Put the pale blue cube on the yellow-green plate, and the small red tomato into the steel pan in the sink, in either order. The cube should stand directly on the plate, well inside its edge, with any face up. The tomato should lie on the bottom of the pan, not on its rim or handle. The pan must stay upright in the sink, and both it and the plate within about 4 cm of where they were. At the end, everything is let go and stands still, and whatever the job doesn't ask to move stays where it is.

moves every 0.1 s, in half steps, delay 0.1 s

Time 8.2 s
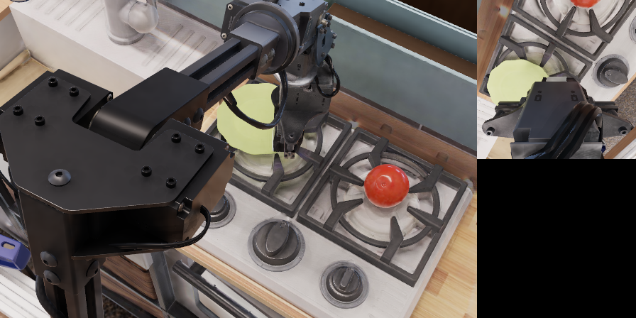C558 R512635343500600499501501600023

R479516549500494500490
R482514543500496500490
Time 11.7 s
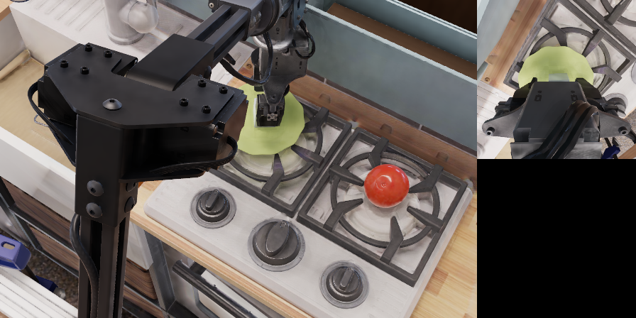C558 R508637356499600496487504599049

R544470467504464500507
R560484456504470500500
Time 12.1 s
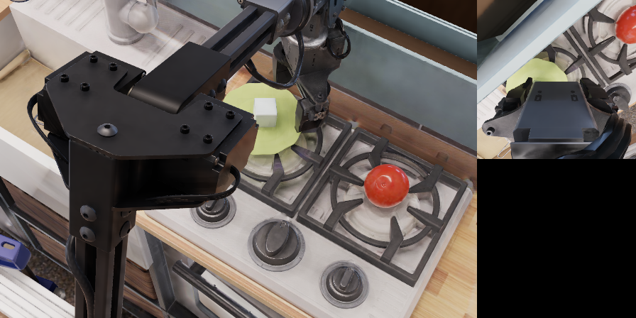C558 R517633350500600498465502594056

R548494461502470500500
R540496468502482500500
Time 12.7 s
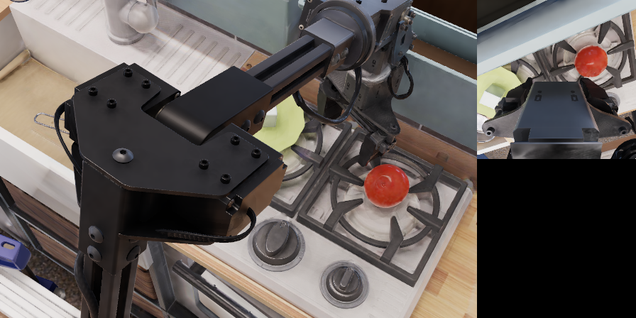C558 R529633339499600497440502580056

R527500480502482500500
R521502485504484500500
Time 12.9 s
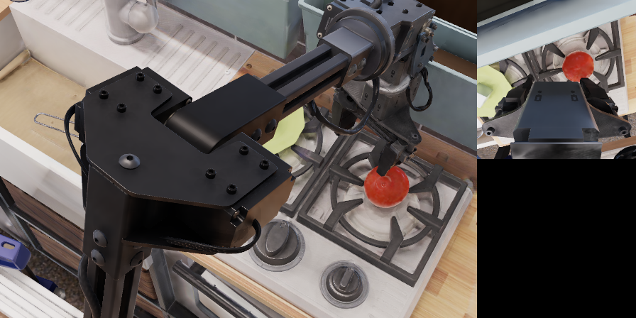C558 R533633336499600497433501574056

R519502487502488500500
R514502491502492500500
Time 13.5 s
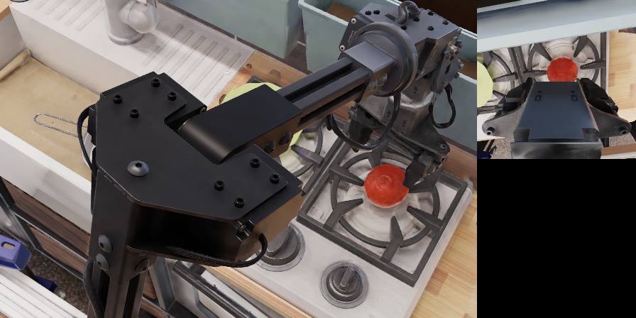C558 R537633333500600498423501563056

R504512498502490502500
R502508500
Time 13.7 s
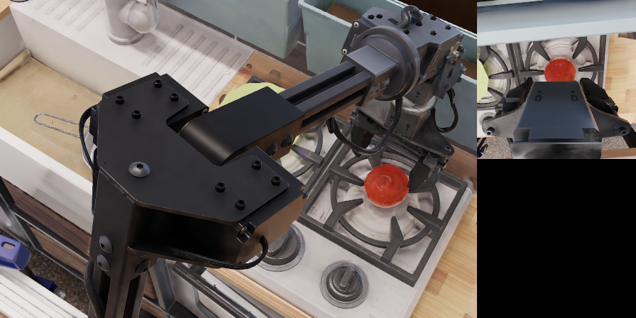C558 R537634332500600499419501559056

R500506502
R498504504
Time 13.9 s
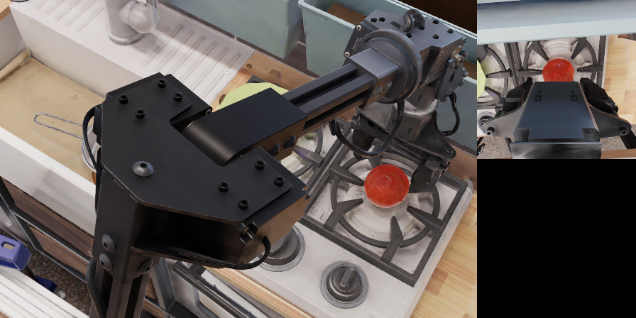C558 R538634332500600498419501558056

R498502504
R498504502
hold
R500502502
R498504504
R498502504
R500502504
R500502504
R498504502
R498504502
R500518498
R500532494
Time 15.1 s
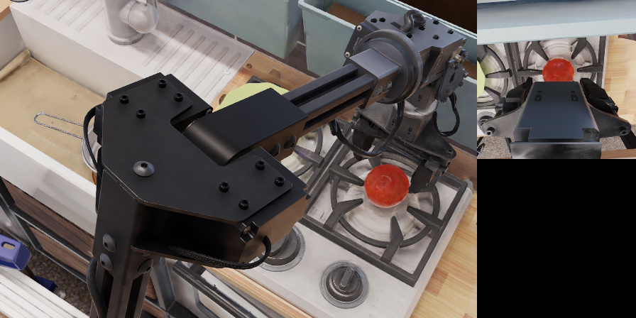C558 R538634332500600498418501558056

R500544492
R498546496
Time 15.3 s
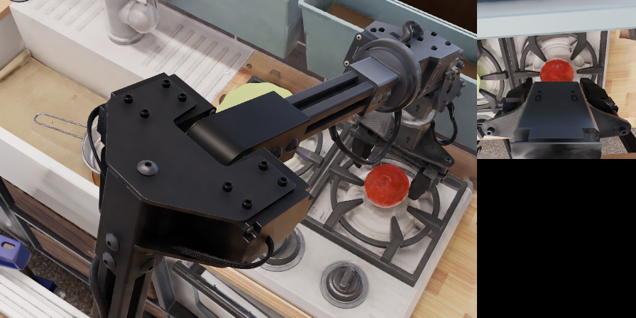C558 R538638331500600499418501558056

R496538500
R496530500
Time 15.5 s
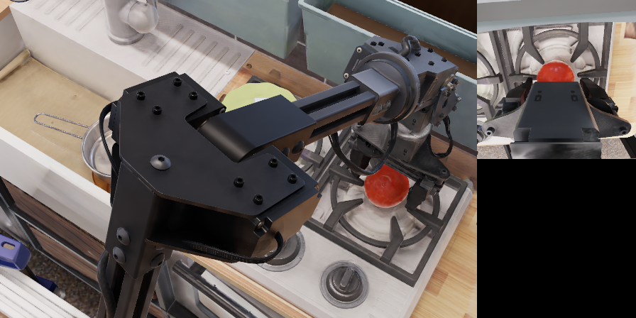C558 R538642331500600498418501558056

R498522502
R498516502
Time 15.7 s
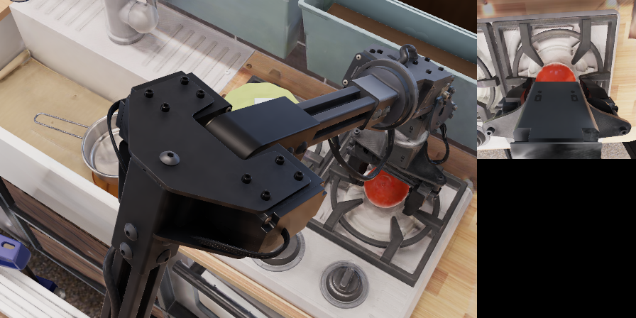C558 R538644330500600498418501558056

R496510502502502500460
R496506502502502500460
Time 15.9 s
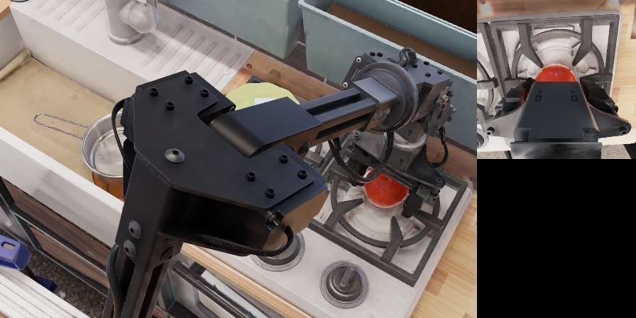C558 R538645331500600498418501558049

R498504502502502500460
R498504502502502502460
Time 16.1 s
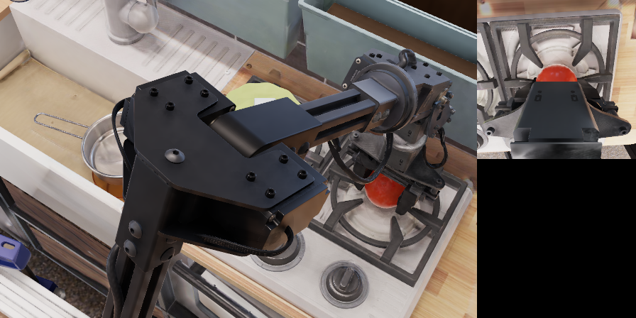C558 R538645330500600498418501558042

R498504502502502502460
R496504502502502502460
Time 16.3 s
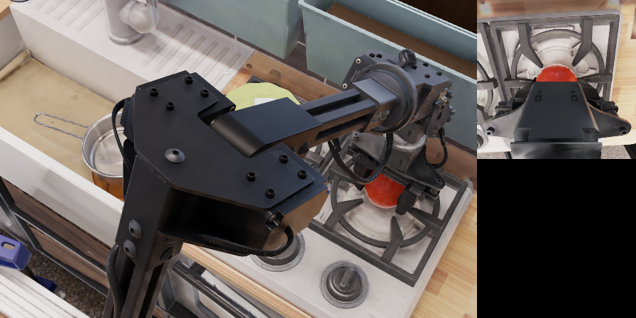C558 R538645330500600498418501558042

R502490506
R507476512
R503460510
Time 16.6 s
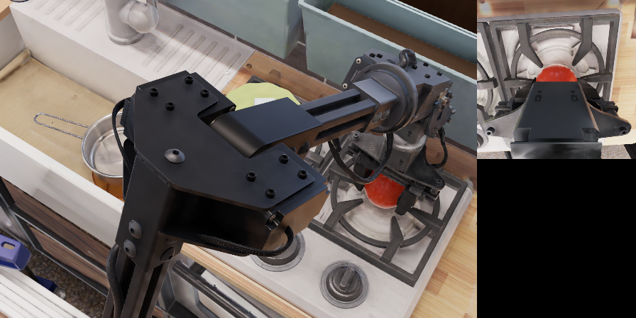C558 R538644330499600498418501558041

R502448508
R500466506
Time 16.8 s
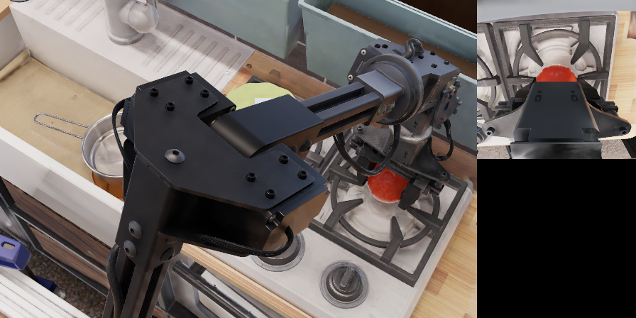C558 R538642331498600496418500558041

R502480508
R498492506
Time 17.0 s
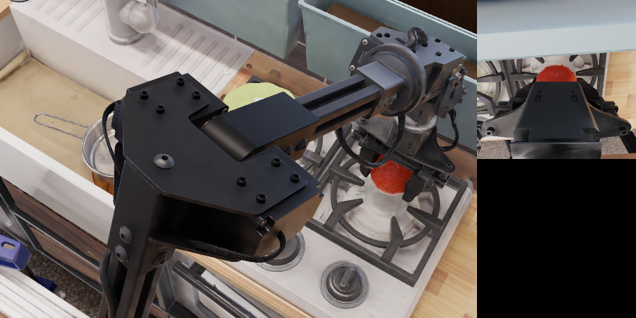C558 R538639331498600497418500558041

R500494504
R500494504
R500494506
R500494506
R500494504
R500494504
R498494504
R500494506
R500494506
R500494504
R477492511
R453492519
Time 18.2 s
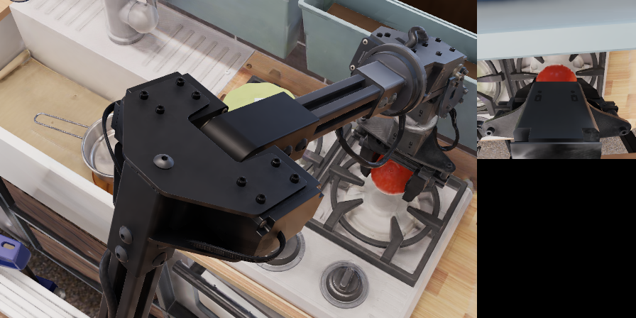C558 R538638331498600497419500558041

R437490526
R424492534
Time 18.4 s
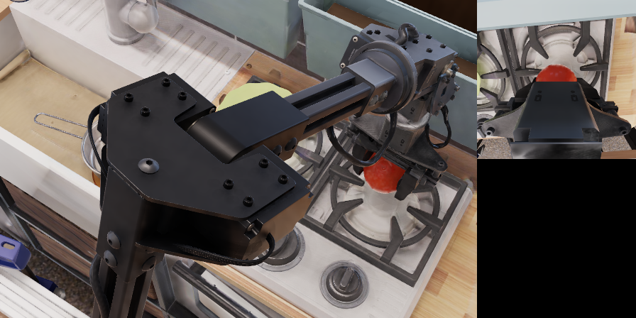C558 R533638332498600497419501559041

R434492530
R433494528
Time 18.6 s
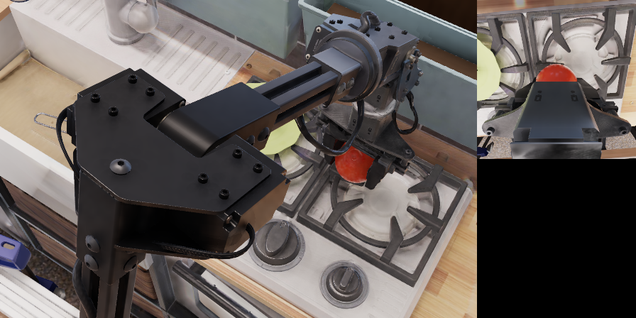C558 R528637334498600497419501559041

R428496528
R422496531
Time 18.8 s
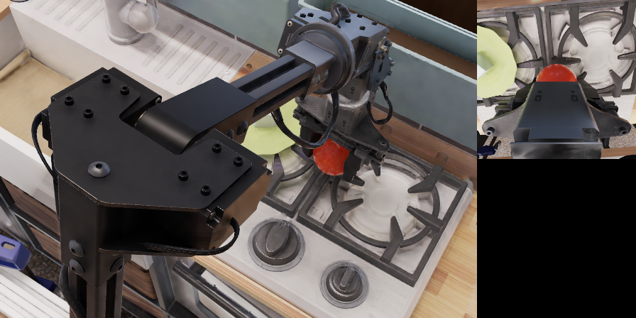C558 R522637336499600497419501559041

R422496533
R422500531
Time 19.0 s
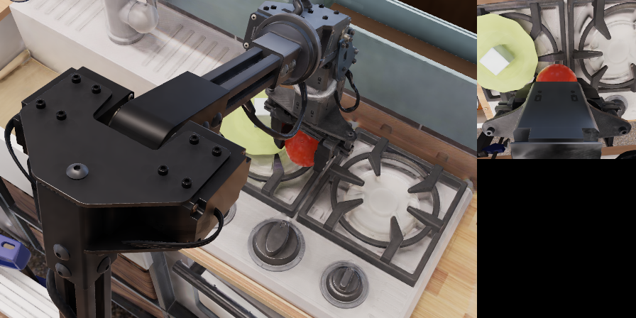C558 R515637339499600497419501559041

R422500529
R420500529
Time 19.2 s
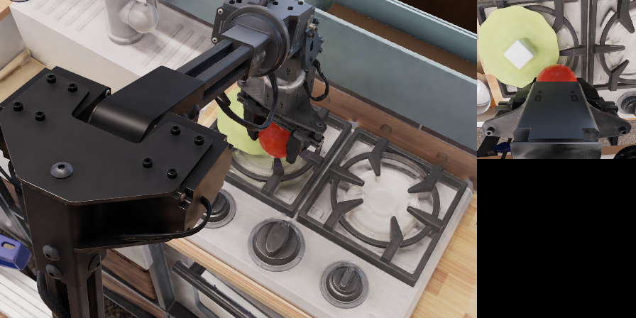C558 R508637341499600497419501559041

R422500531
R424502528
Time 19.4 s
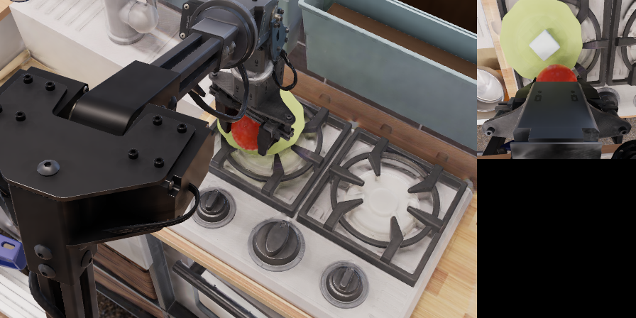C558 R501638344500600497419501559041

R422502529
R420504529
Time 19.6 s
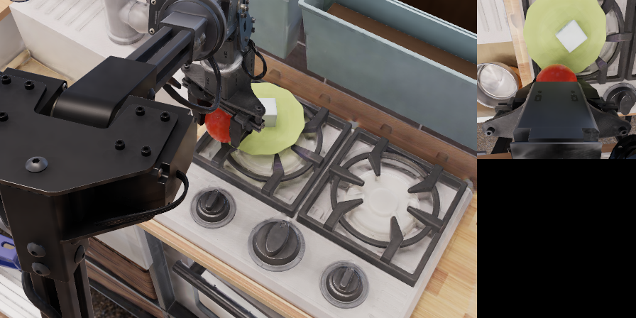C558 R494637346500600497419501559041

R419504527
R420508531
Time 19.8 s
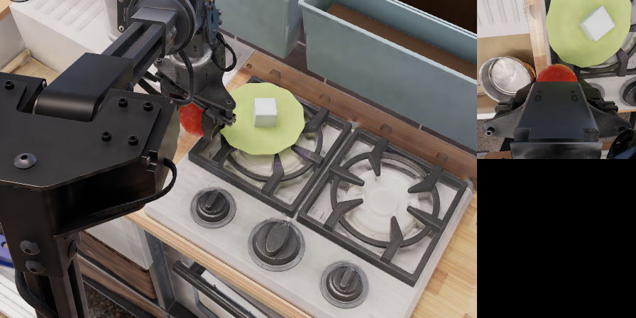C558 R487638348500600498420501559041

R422512531
R422514529
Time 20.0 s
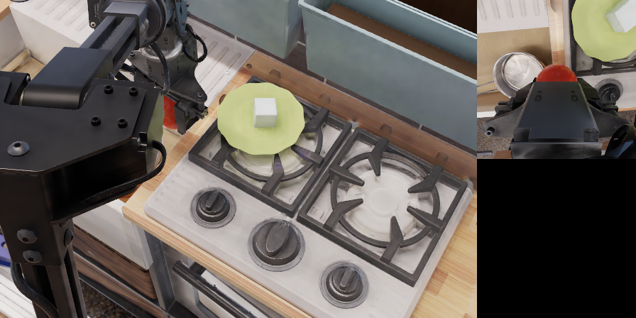C558 R481638351500600498420501559041

R431534524
R439550522
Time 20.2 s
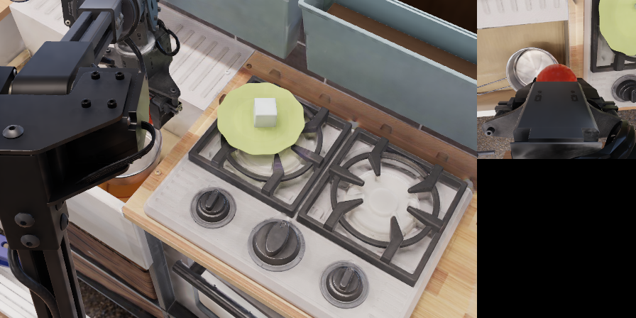C558 R473641354500600499419501559041

R449556515
R469556510
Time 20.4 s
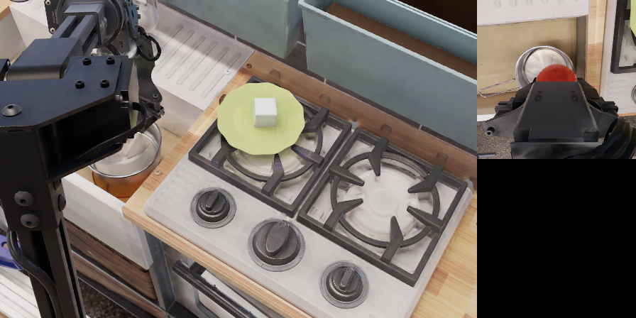C558 R469645355500600498419501559041

R482554505
R492548502
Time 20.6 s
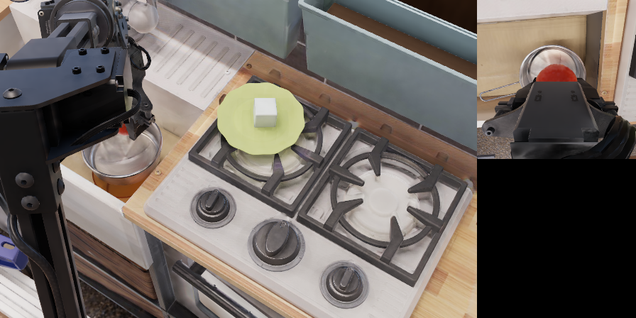C558 R467650356500600499419501558041

R494538500
R494534496
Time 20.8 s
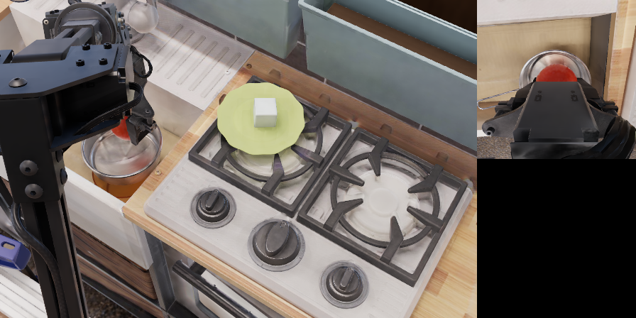C558 R467655357500600500419500558041

R492528496
R492524498
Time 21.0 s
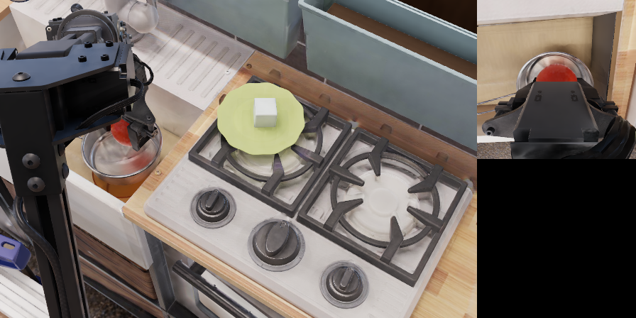C558 R467657357500600500418500558041

R494522498
R494520498
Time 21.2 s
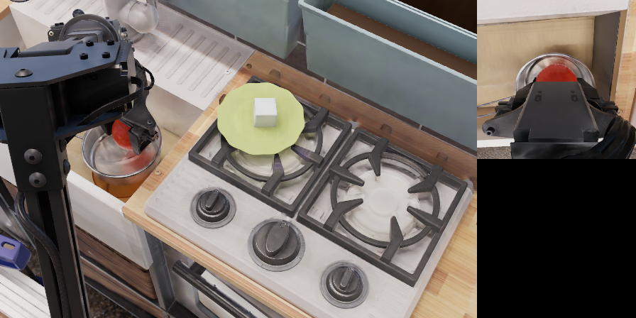C558 R467659357500600500418500558041

R494518498
R492520498
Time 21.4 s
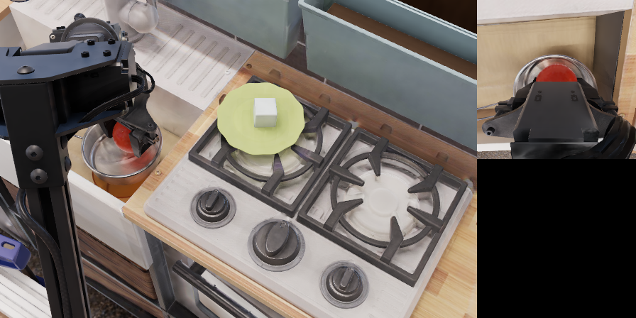C558 R467660357500600500418500558041

R492518498
R494510498
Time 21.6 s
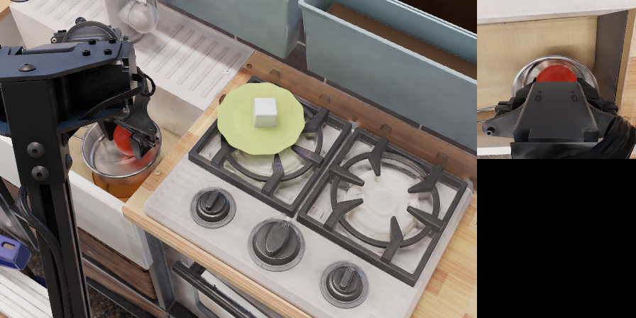C558 R467662357500600500418500558041

R494504498
R492506498
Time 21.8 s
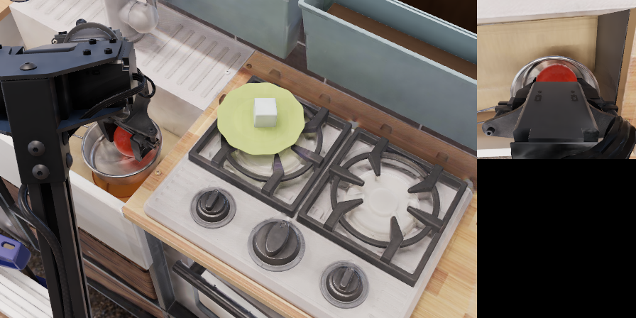C558 R467662357500600500418500558041

R492504498
R494506498
R494506498
R494506498
R492506496
R492506496
R494504498
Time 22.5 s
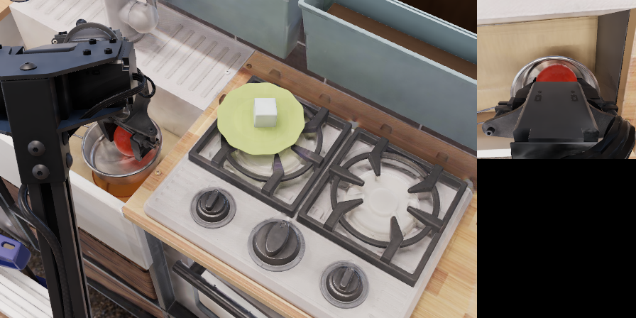C558 R467662357500600500419500558041

R496502498
R494504498
R496504498
R496504498
R494504498498500500514
R494504498498500500510
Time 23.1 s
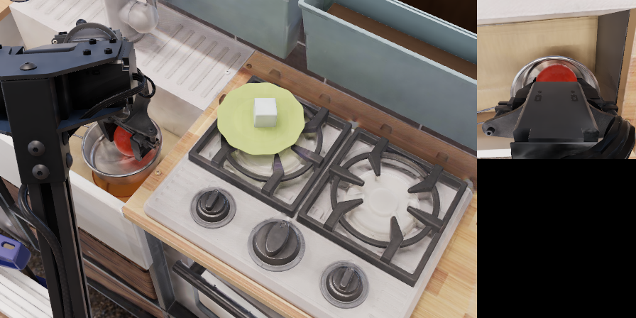C558 R467662357500600500419500558042

R494504496498500500508
R494502498
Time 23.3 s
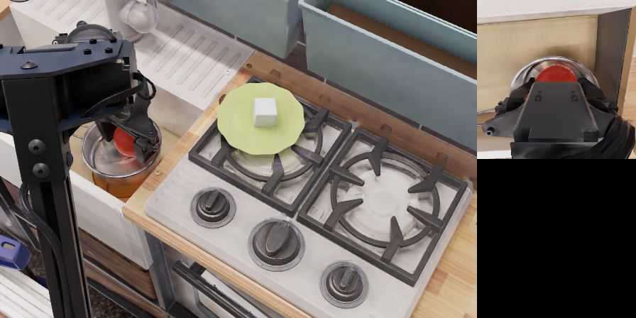C558 R467663356500600499419501558050

R494500500
R494500500
R494478504
R494456508
